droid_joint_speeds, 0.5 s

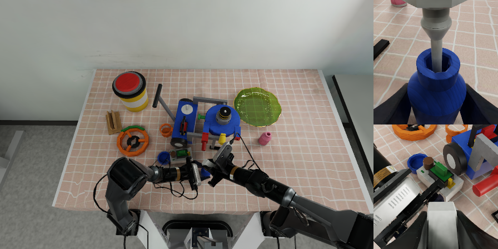R joints 53 67 -34 6 11 -7, 196 -31 159, 44 62 -65, 81 -59 -1, 25. L joints -37 108 -26 45 -58 -10, 196 -27 42, 17 -88 -43, -98 -19 0, 46. Camera -42 36 947, 47 2 -88, 1 -100 -2

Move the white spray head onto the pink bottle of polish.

[-0.01, -0.06, -0.19, -0.01, 0.25, 0.01, 1.00, 0.01, 0.01, 0.00, 0.01, -0.01, 0.00, 1.00]
